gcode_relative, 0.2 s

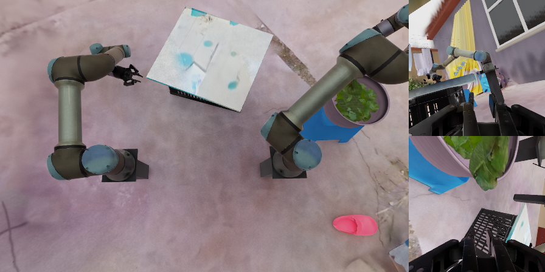R 567 -762 428, -25 68 -69, -33 61 72, 22. L 534 376 282, -42 -88 22, -89 36 -27, 29. Camera -140 -5 1465, 25 0 -97, -2 -100 0

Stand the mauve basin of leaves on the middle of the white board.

T1 G91 G1 X-4.9 Y-10.1 Z2.4 A-1.8 B-1.1 C0.9 S22.2
T2 G91 G1 X0.0 Y0.0 Z0.0 A0.0 B0.0 C0.0 S29.0
